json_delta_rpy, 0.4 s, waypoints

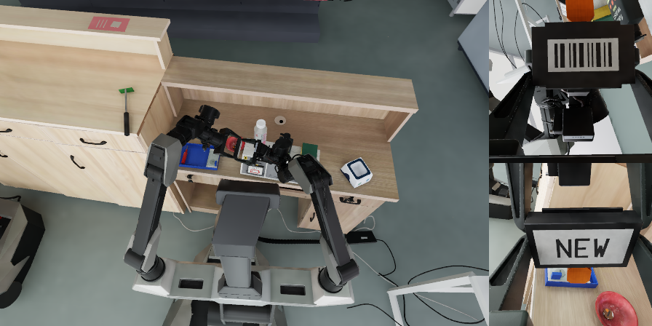R 430 32 235, 20 98 3, 93 -20 32, 76. L 426 44 255, 6 -75 -66, 93 -20 32, 76. Camera -152 -27 1104, 51 3 -86, 6 -100 -1

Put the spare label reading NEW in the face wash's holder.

{"right": {"position": {"x": 0.0, "y": -0.2, "z": -0.1}, "rotation": {"roll": -0.1, "pitch": 0.0, "yaw": 0.2}, "grip": 0.33}, "left": {"position": {"x": -0.1, "y": 0.2, "z": -0.4}, "rotation": {"roll": 0.1, "pitch": 0.0, "yaw": 0.0}, "grip": 0.85}}
